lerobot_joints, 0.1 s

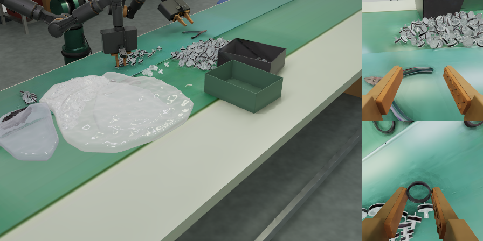R joints 150 -120 71 55 4 -119 -115, 505 -148 39, 0 0 -100, -48 -88 0, 23. L joints -71 -96 127 -143 37 71 -13, 456 349 69, 87 -5 -49, -7 -100 -3, 41. Camera 1802 -1306 826, -55 65 -53, 77 64 0
{"right_j1.pos": 150.3, "right_j2.pos": -119.7, "right_j3.pos": 70.6, "right_j4.pos": 54.7, "right_j5.pos": 3.5, "right_j6.pos": -119.2, "right_j7.pos": -114.8, "right_grip.pos": 32, "left_j1.pos": -71.3, "left_j2.pos": -95.7, "left_j3.pos": 127.2, "left_j4.pos": -142.8, "left_j5.pos": 37.2, "left_j6.pos": 70.6, "left_j7.pos": -13.3, "left_grip.pos": 57}

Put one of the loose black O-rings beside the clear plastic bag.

{"right_j1.pos": 148.6, "right_j2.pos": -120.5, "right_j3.pos": 72.9, "right_j4.pos": 60.4, "right_j5.pos": -0.4, "right_j6.pos": -123.8, "right_j7.pos": -103.8, "right_grip.pos": 27, "left_j1.pos": -81.0, "left_j2.pos": -101.0, "left_j3.pos": 133.0, "left_j4.pos": -134.5, "left_j5.pos": 37.8, "left_j6.pos": 80.7, "left_j7.pos": -12.1, "left_grip.pos": 51}
